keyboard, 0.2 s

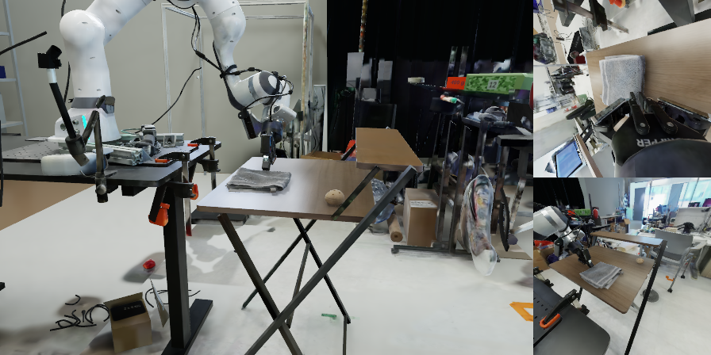R -2 293 1264, -15 71 -69, 15 71 69, 16. Camera 328, 0 25 97, 100 0 0

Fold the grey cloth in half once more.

> d1 w1 x16
